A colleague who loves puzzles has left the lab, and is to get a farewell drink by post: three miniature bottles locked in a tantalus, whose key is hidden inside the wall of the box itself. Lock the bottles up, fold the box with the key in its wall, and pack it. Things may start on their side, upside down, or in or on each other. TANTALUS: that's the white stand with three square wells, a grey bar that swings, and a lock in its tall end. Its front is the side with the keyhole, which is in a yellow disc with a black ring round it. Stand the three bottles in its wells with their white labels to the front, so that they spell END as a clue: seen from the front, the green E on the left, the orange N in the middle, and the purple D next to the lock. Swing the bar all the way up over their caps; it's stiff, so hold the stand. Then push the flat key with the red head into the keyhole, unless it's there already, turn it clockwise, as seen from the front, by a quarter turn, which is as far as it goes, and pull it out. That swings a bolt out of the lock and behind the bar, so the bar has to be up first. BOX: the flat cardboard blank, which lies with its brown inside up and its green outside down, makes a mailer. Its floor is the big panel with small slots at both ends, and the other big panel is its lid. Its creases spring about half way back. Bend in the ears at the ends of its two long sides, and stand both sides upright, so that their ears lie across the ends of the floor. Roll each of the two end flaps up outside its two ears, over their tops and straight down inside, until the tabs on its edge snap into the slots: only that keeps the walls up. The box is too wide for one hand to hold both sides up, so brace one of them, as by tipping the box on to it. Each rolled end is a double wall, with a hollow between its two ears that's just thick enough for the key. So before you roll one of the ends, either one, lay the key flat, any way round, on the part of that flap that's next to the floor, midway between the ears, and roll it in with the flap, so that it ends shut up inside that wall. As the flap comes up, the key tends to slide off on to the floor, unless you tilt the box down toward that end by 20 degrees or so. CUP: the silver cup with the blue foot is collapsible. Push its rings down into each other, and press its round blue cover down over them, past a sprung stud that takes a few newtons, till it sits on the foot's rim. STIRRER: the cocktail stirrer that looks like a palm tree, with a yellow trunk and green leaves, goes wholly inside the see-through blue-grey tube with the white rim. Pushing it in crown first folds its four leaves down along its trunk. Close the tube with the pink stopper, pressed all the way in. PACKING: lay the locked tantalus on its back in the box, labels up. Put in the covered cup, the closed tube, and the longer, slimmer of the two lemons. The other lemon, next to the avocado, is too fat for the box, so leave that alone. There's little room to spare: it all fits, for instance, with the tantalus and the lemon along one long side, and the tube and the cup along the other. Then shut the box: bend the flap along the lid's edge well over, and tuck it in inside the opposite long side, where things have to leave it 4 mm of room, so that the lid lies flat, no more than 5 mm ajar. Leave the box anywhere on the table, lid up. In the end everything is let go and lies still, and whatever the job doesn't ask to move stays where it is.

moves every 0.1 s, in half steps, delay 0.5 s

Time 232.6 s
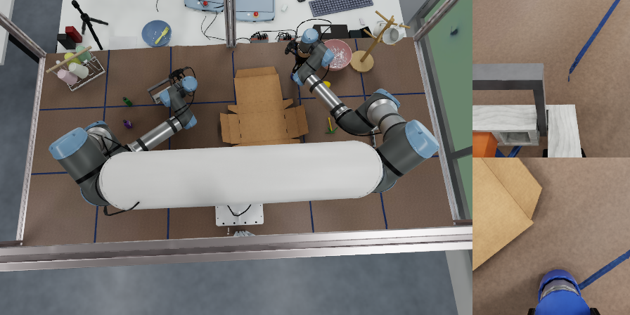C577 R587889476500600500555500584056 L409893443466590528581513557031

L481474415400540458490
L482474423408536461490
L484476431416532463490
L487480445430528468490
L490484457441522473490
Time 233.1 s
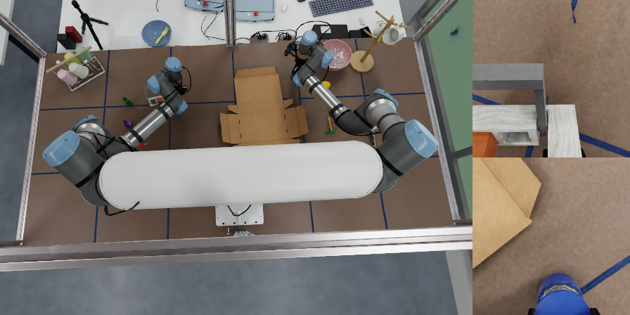C577 R587893476500600500555500584056 L405891430485598484594519529031

L492494467455516479490
L494502474467512486490
L495516482479508491490
L499528488488504495490
L500526492494502498490
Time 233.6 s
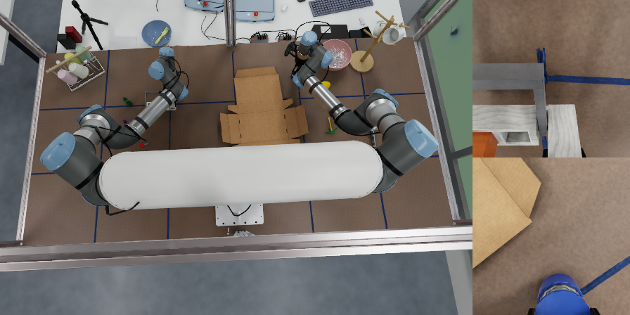C577 R587893476500600500555500584056 L402888418495582443600508503031

L502520496
L502512500
L502506500
hold
hold
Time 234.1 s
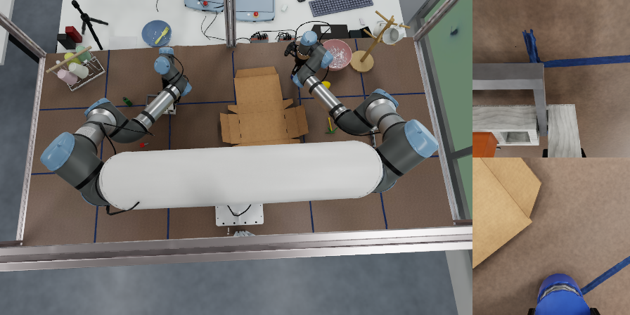C577 R587893476500600500555500584056 L401889414496571430600501496031

hold
hold
hold
hold
R500510500 L498510500500500498490
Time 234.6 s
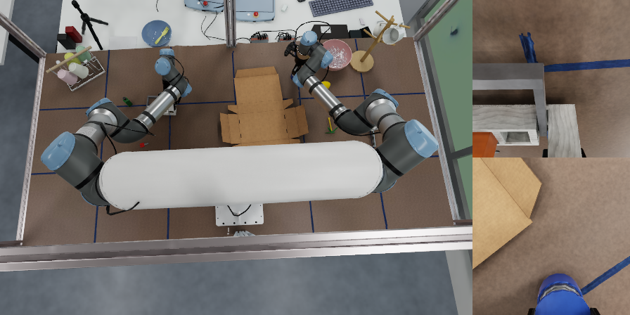C577 R587893476500600500555500584056 L401891414496571430600501496031

R500518500 L498520500
R500526500 L498524500
R498530500 L498526498
R496530500 L498522500
R496526500 L498518500
R496520500 L500512500
R496514498 L500508500
R496508498500498500514 L500506500500500498517
R496506498500498500508 L500504500500500498517
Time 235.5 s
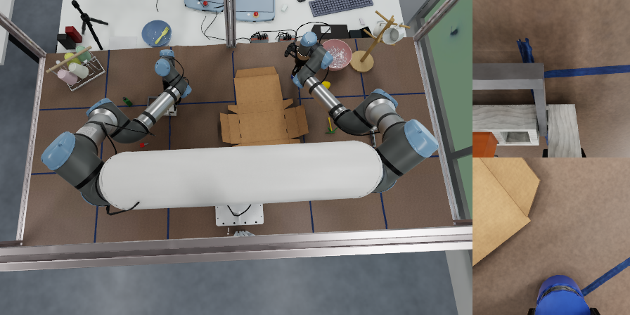C577 R588895476500600500555500584056 L401894414497571430600500496031

R496504498500500500508 L500502500500500498517
R498504498500500500508 L498500500500500500517
L498500498500500500517
hold
hold
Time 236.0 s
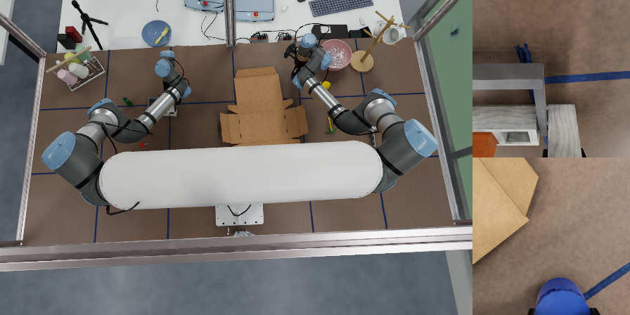C577 R588898476499600500555500584056 L401896414497571430600500496031

hold
hold
hold
hold
hold
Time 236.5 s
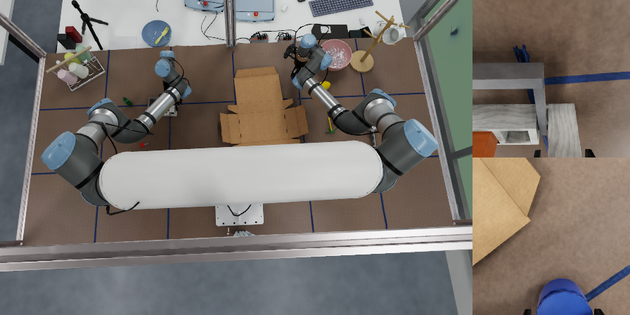C577 R587898476499600500554500584064 L401896414498571430600499496048

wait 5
R500486502 L501476516
R502472502 L502452530
R502468502500500500470 L499422544
R504466502500500500470 L497398556
R504476502500500500470 L489400543
R502484502 L482406529
R502490502500500500486 L459426508506498500500
R502494500 L442440491510498501500
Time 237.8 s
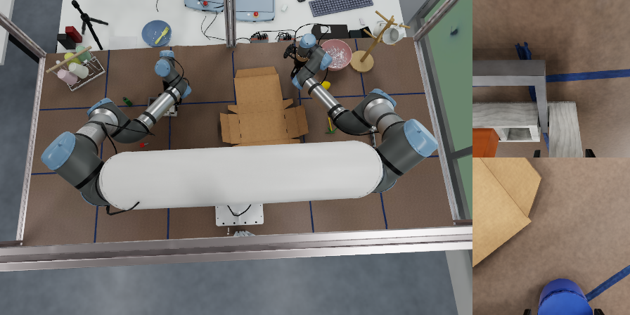C577 R587897476500600500555500584064 L401894414497571430600499496048

R502502500 L406462470526492502500
R502512500 L374476455542488502500
R502514500 L347488441554484505500
R500518500 L330494430564482504500
R498516500 L318496423568480504505
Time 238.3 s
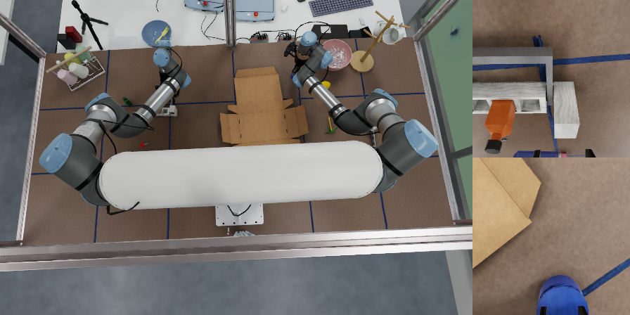C577 R587894476500600500554500584034 L399881420498571430600499496048

R496516500 L310498419570480504505
R494514500 L308496419570480504506
R494514500 L307496417570480504506
R494512500 L320496423566480504500
R494512500 L332496428562482504500
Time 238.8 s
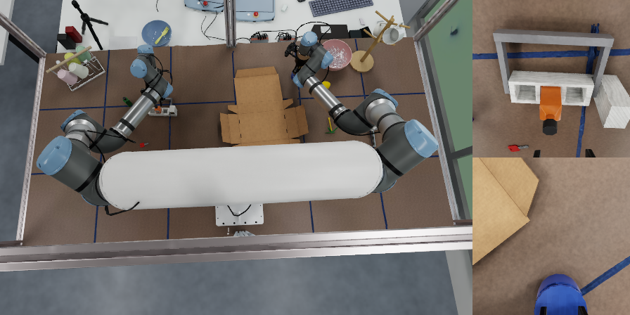C577 R588895476500600500555500584034 L380878413500584446600502502048

R494512500 L365496442550484503500
R494510498 L394494456540488502500
R494506500 L432494470526492502500
R494504500 L459494484516496501500
R494504500 L479496491510498501500
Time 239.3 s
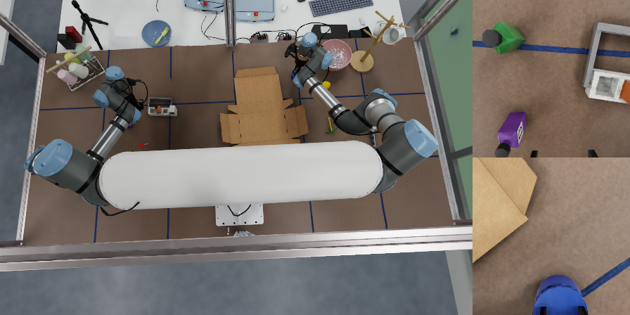C577 R588896476500600500555500584034 L351879401501598479599502512054

R494504500 L490496497
R494504498 L496498500
R494502498
R496502500
hold
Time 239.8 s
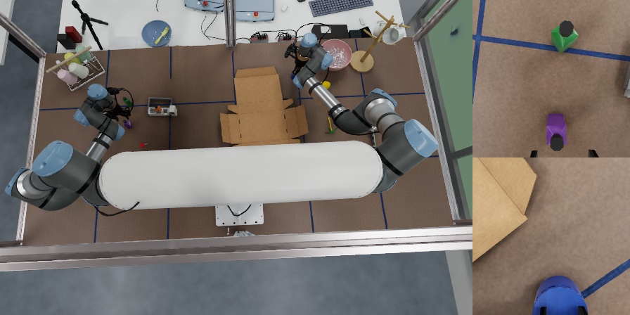C577 R588897476500600500555500584034 L336879395500600498598500518054

hold
hold
hold
hold
L500526500
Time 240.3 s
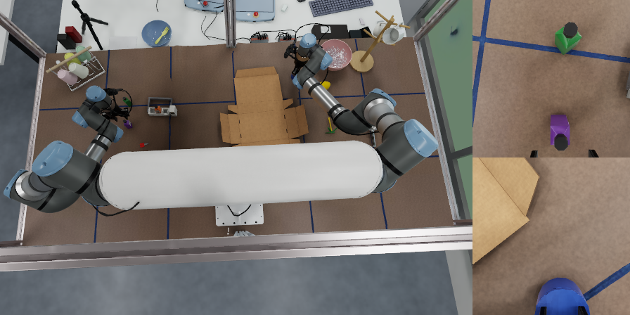C577 R588898476500600500555500584034 L335879395500600500598500519054

R502500500 L500554500
R502502500 L500590500498498500494
L502616500498498500494
L502612500500498500494
L502600500
L500572500
L500546500
L500526500500500500460
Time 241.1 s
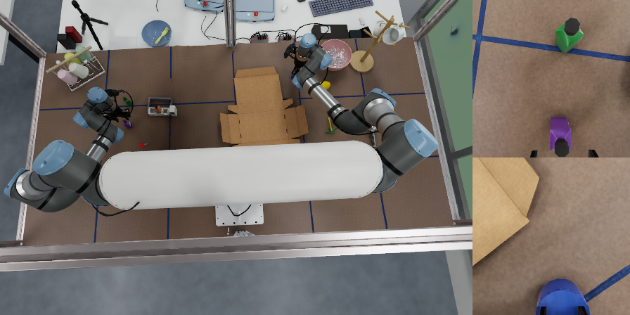C577 R587898476500600500555500584034 L335884395500600500598500519054

L500514500500500500460
L500508500500500500460
L500504500
L500502500500500500462
L500500498498500500472
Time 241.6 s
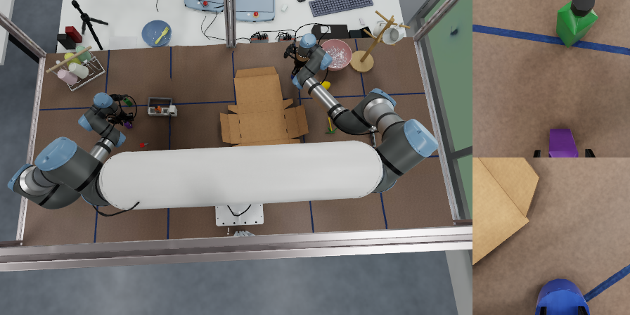C577 R587898476500600500554500584034 L335897395500600500598500520048

L500498498498500500472
L500498498498500500472
hold
hold
hold
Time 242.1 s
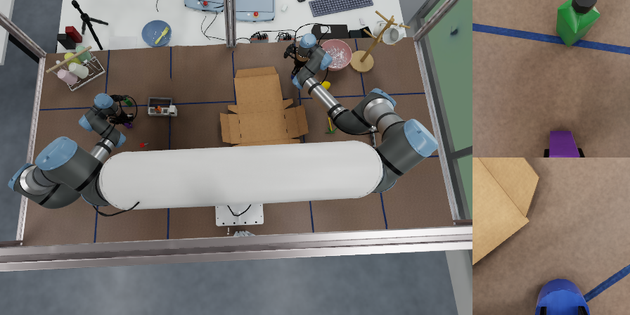C577 R587898476500600500554500584034 L335898395500600501598500520029

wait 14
R500502498 L500478498
R500504498 L500456498
R500504498 L508446498500502500490
R500504498 L514442501500504500490
R500504498 L522452501500516500490
R500504498 L528462502500528500490
R500504498 L544472505500546500490
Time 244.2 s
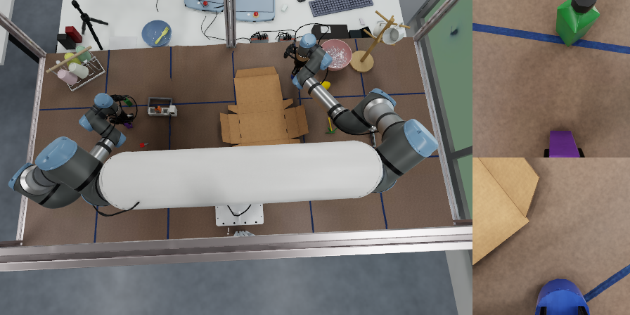C577 R587898476500600500554500584034 L335898395500600500598500520029

R500504498 L560478505500562500490
R500504498 L584484509500582500490
R502504498 L601486512500596500490
R502504498 L613488513500608500490
R502504498 L619488513500614500490
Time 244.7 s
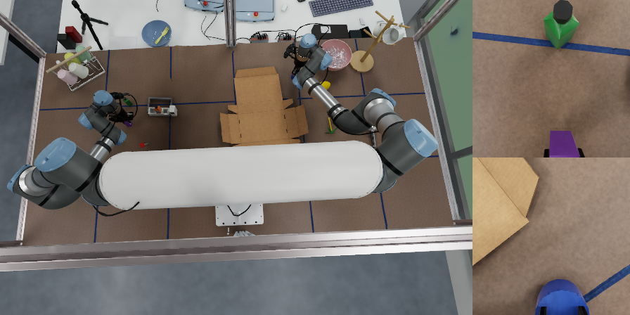C577 R587898476499600500554500584034 L338891395500600500599500514029

R502504498 L623490513500616500490
R502504498 L625490513500618500490
R502504498 L625490513500618500490
R502504496 L625488515500618500490
R502504496 L615488517500616500490
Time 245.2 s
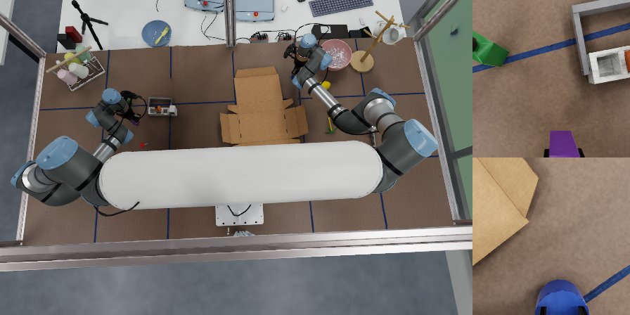C577 R587898477499600500554500584034 L350889397500600500596500472029

R502504496 L607490518500612500490
R502504496 L595490526500600500490
R502504496 L586492531500590500490
R502504496 L575492546500572500490
R502504496 L565494558500556500490
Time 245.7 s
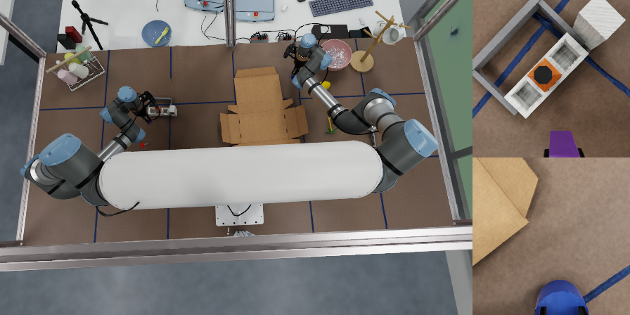C577 R587898477499600500554500584034 L368889399500600500562500422029

R502504496 L552496575500548500490
R502504496 L543496587498542500490
R502504496 L528500576500530500490
R502504496 L519506559500520500490
R502504496 L510506537500512500490
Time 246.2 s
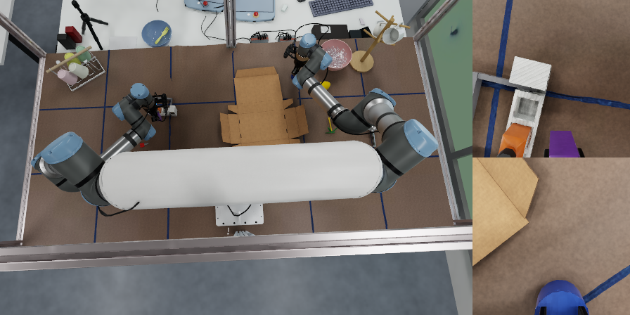C577 R587898477499600500554500584034 L383888404500600500517500401029

R502504496 L503504520
R502504496 L501500512
R502504496 L500496506
R502504496 L498496504
R502504496 L498494504
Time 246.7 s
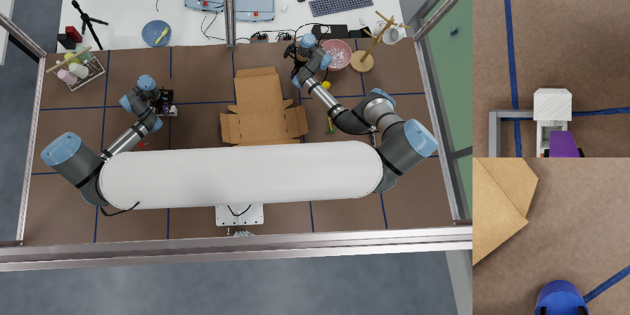C577 R587898477499600500554500584034 L389888414500600500497500400029

R502504496 L498496502
R502504496 L498496502
R502504496
R502504496
R502504496
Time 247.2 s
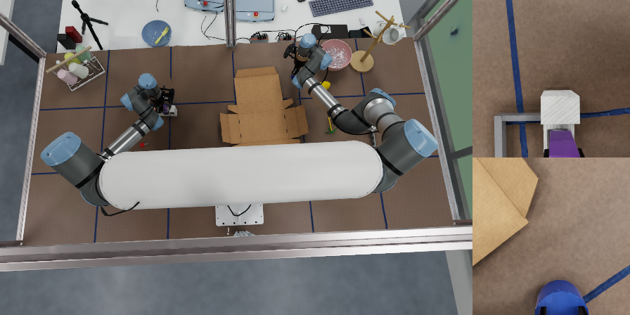C577 R587898477499600500554500584034 L389889416500600500495500400029

R502504496
R502504496
R502480496 L502508500
R502454496 L500514500
R502426496 L500520500
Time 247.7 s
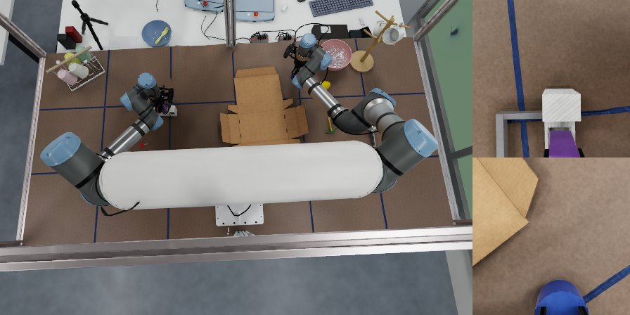C577 R587898477499600500554500584034 L389889416500600500495500400029

R502400500 L500524500
R504402500 L500534498
R504408500 L500544498
R504434500 L500544498
R504456500 L500542498
R502476500 L500530500500500500522
R502488500 L500520500500500500522
R502494500 L500512500500500500522
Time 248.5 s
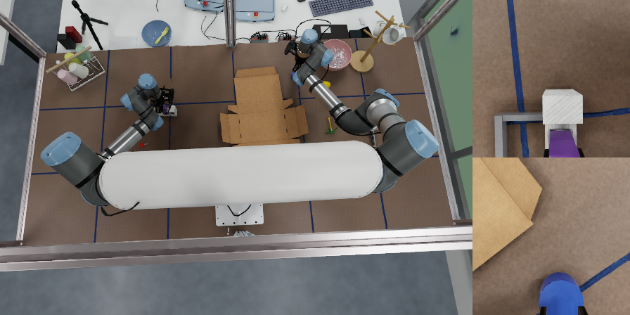C577 R587888476500600500554500584034 L389891416500600500495500400029

R502496498 L500508498500500500522
L500506498500500500520
L500506498500500500505
L500504498
hold
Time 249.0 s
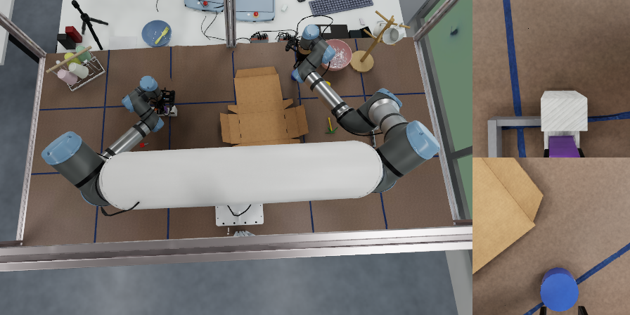C577 R587881476500600500554500584034 L389896416500600500495500400029

hold
hold
hold
hold
hold
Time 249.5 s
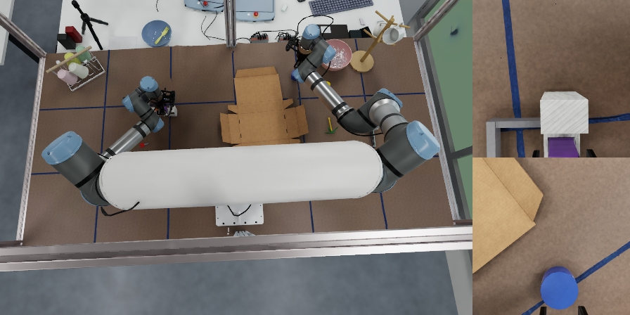C577 R587881476500600500555500584034 L389896416500600500495500400050

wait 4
L500470502
L500444502
L496410504
L492386504
L482394505
L474408506
L449434513500490500500
L429454518500482500500
L394474526500458500500
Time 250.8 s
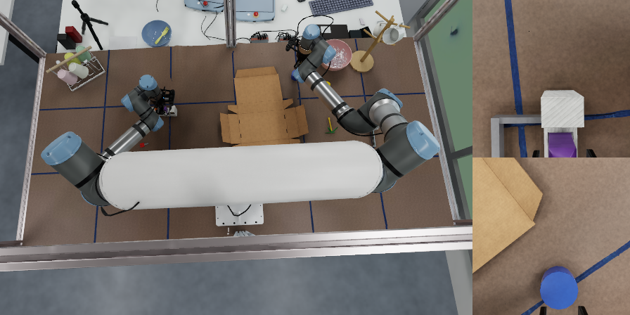C577 R588881476500600500555500584034 L389891416500600500495500400050

L366486534500440500500
L337496541500422500500
L319502546500412500500
L307504547500408500505
L301506549500406500505
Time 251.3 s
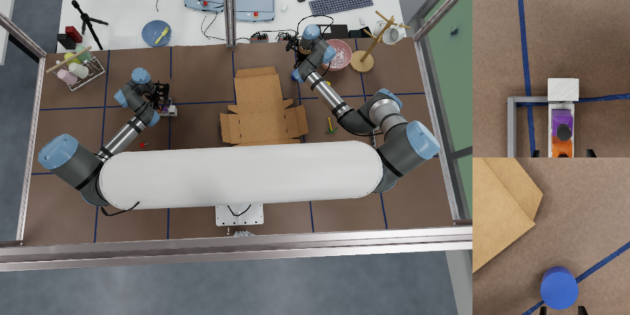C577 R588881476500600500555500584034 L384879418500600500498500400050

L309506545500410500506
L321506542500416500506
L356506534500432500500
L386504527500446500500
L425502518500466500500
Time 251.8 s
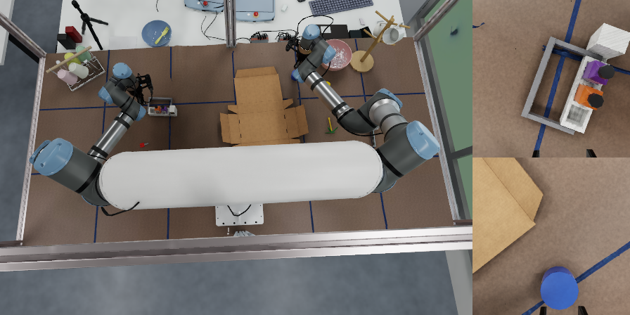C577 R587881476500600500555500584034 L360878424500600500536500407050

L457500514500480498500
L477500509500490498500
L490500505
L496500504
L498500504
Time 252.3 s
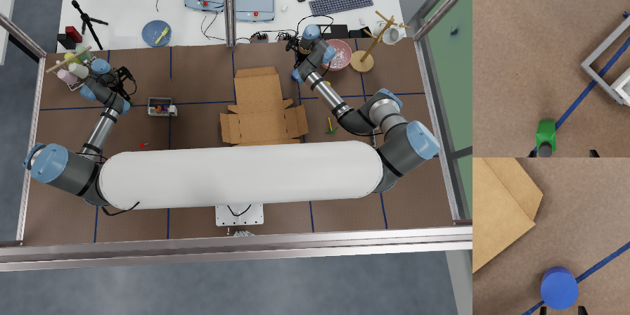C577 R587881476500600500555500584034 L336879429500600500570500428056

hold
hold
hold
hold
hold
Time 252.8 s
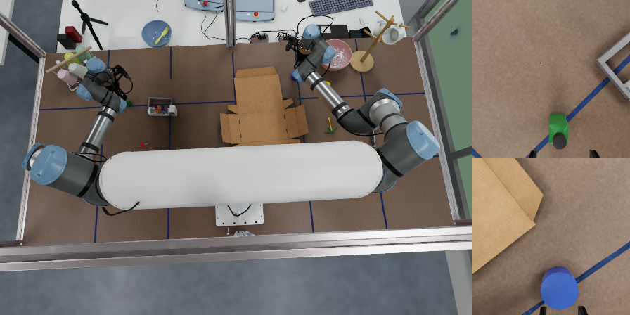C577 R587881476500600500555500584034 L331879430500600499574499433056

hold
L502526500
L502554500500502502500
L502588500500504502492
L504616500500506502492
L502612500500506500492
L502602500
L502572498
L502546498
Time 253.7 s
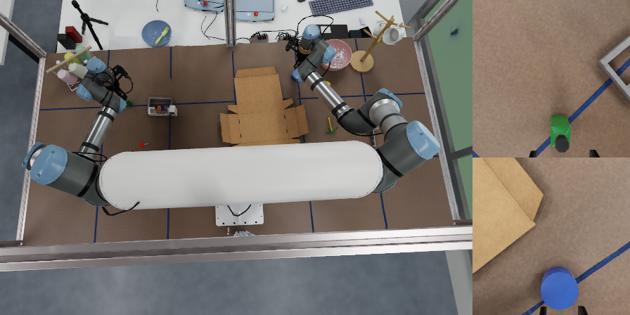C577 R587881476500600500555500584034 L331881431500600500574499433056

L502526498500500500460
L502514498500500500460
L500508498500500500460
L500504498
L500502498500500500462
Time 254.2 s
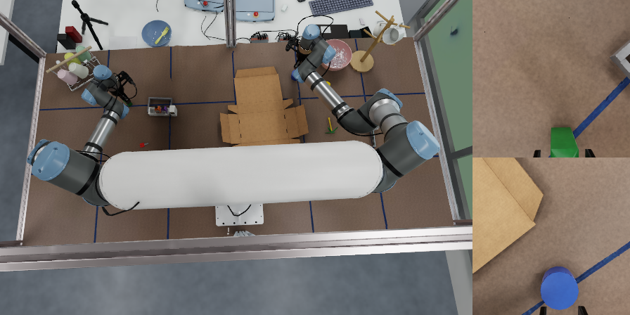C577 R587881476500600500555500584034 L331896431500600500572500431048

L500500498500500500472
L500500498500500500472
L500500498500500502472
hold
hold
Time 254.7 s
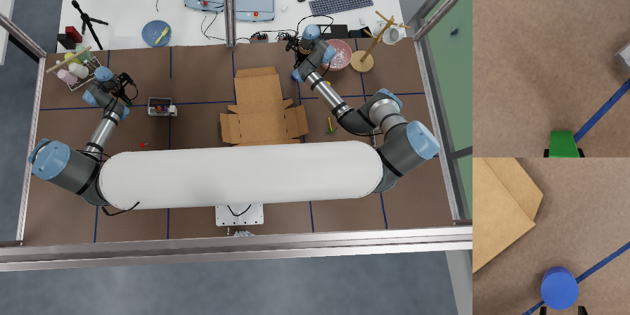C577 R587881476500600500555500584034 L332898431500600500572500431029

hold
hold
hold
hold
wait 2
L498478496
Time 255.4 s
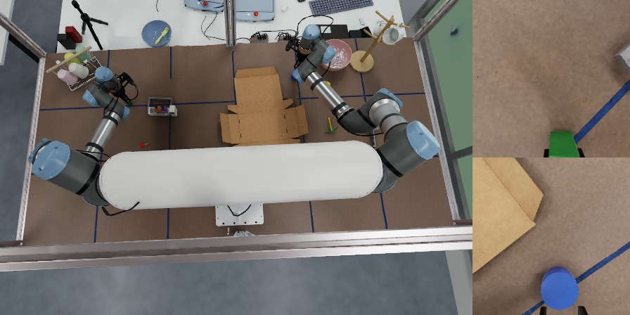C577 R587881476500600500555500584034 L332898431500600500572500431029

L498458496
L504448492498496500490
L508442492500492498490
L517452489500464500490
L523462487500440500490
L531472484500414500490
L535480480500398500490
L541486476500388500490
L548490475500382500490
L550490475500380500490
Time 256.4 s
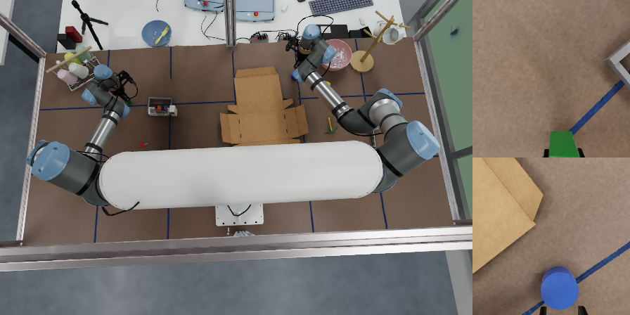C577 R587881476500600500555500584034 L333892430500600500576500435029

L552492473500380500490
L552492473500380500490
L552492473500378500490
L552492473500378500490
L552492473500378500490
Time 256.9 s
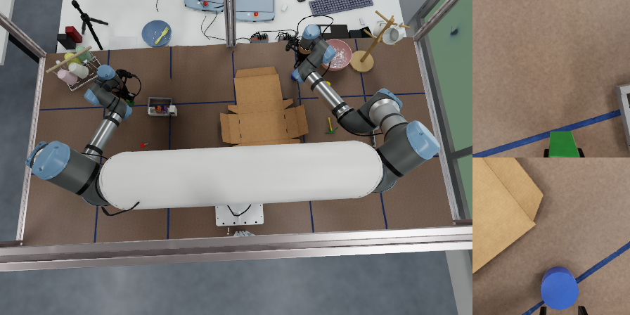C577 R587881476500600500555500584034 L339890428500600500598500481029

L552492473500378500490
L552492473500378500490
L552492475500378500490
L550492475498380500490
L549492477498382500490
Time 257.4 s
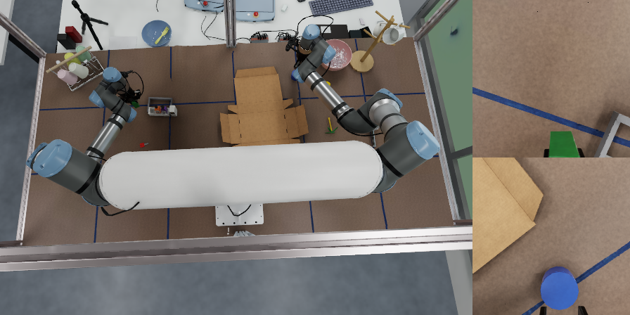C577 R587881476500600500555500584034 L347889424500600500591500542029

L547494479498382500490
L565496480500412500490
L583498481500440500490
L577502484500466500490
L567504490500484500490
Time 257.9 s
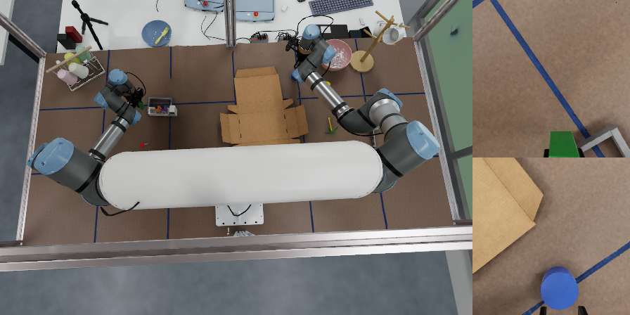C577 R587881476500600500555500584034 L355888420500600500548500588029

L544504495500492500490
L526502498
L514500499
L506498498
L504496498
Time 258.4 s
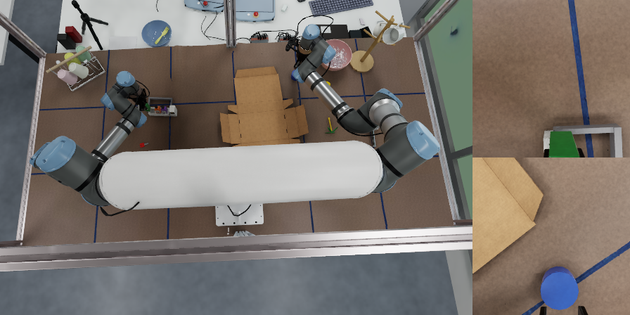C577 R587881476500600500555500584034 L365888418500600500507500600029

L502496498
L500496500
hold
hold
hold
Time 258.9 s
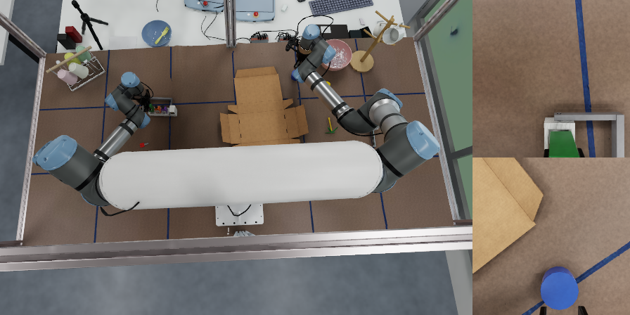C577 R587881476500600500555500584034 L369889417500600500505500600029

hold
L498506500
L498512500
L498518498
L498522498
L500534498
L498544498
L500544498
L500542498
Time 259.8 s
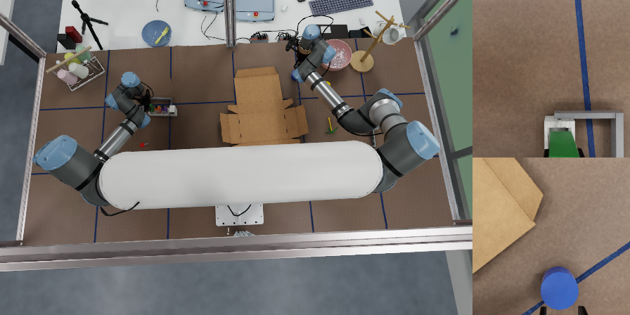C577 R587881476500600500555500584034 L369889417500600500505500600029

L500500500
hold
L500494500
L500492500
L502494500
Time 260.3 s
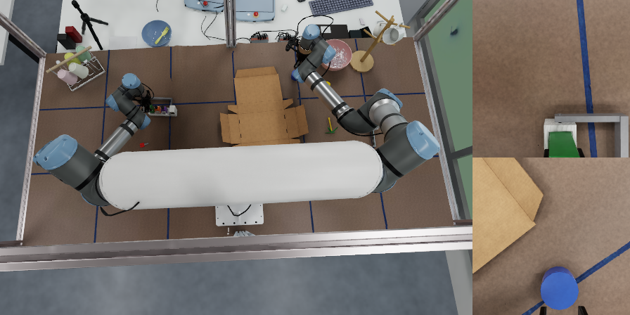C577 R587881476500600500555500584034 L369892417500600500505500600029

hold
hold
hold
hold
hold
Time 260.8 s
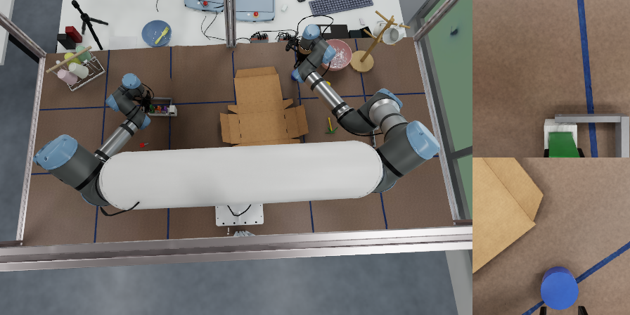C577 R587881476500600500555500584034 L369892417500600500505500600029

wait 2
L500506498
L498508498
L498510498
L498512500
L498520500
L498526500
L500526500
L502524502
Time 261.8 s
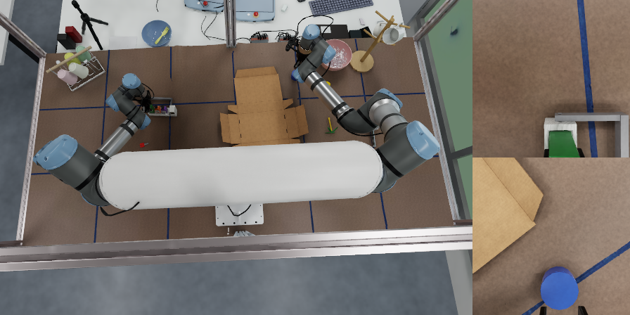C577 R587881476500600500555500584034 L369892417500600500505500600029

L502516502500498500522
L502510502500498500522
L502504502500498500522
L502502502500500500522
L500500500500500500520
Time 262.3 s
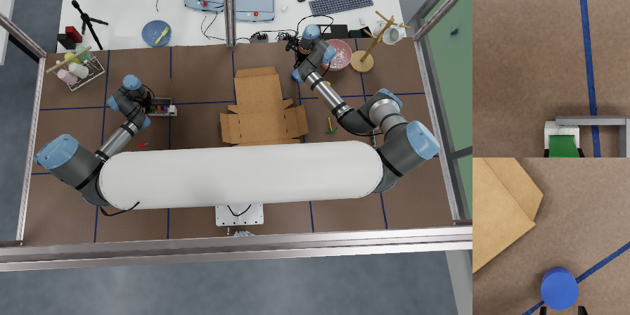C577 R587881476500600500555500584034 L369895417500600499505501600029

L502498502500500500505
hold
hold
hold
hold
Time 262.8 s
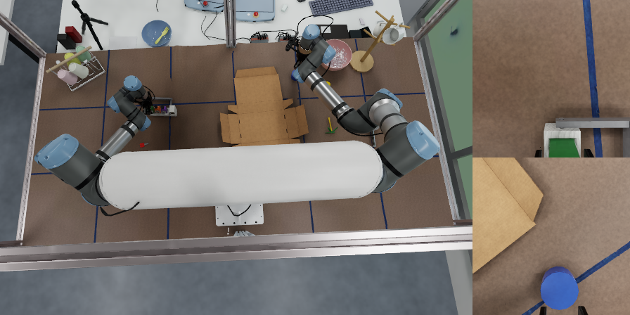C577 R587881476500600500555500584034 L369897417500600499504501600048

hold
hold
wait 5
L500472500
L500446500
L504424496
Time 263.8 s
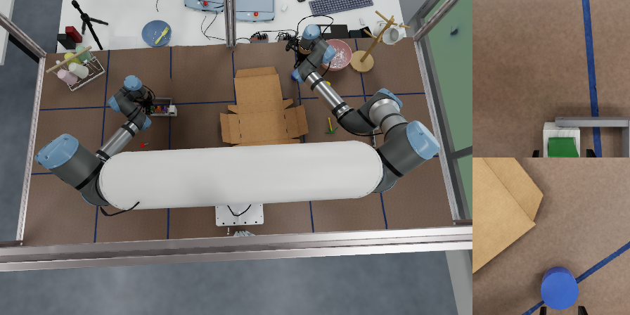C577 R587881476500600500555500584034 L369897417500600499504501600050

L506412492
L511426489504508502500
L513442487508514506500
L515462487511524511500
L515474487513530513500
L519486483515536515500
L523492481517542517500
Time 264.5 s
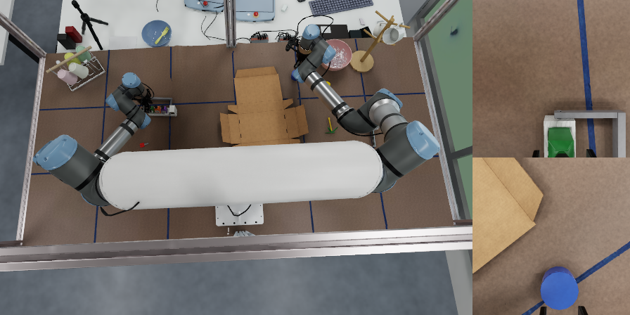C577 R587881476500600500555500584034 L370889417500600500504500600050

L531496478523552521500
L540500472527560526500
L550502467534574530500
L560502461538584534500
L567502458542592538500
